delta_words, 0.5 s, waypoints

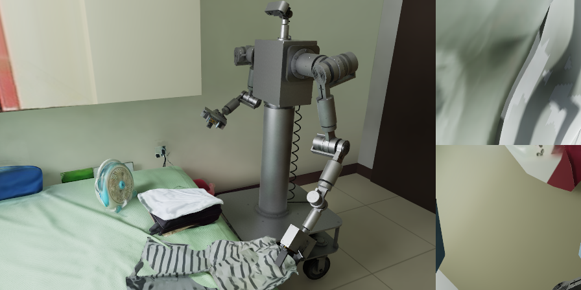R -27 490 1703, -3 -5 -100, 83 55 -6, 55. L 263 879 1026, -54 74 -40, -62 -67 -40, 81. Camera 923, 0 34 94, 100 0 0

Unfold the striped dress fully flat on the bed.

R right 0 open 1 L down 15 away 3 tipaway 0 open 1
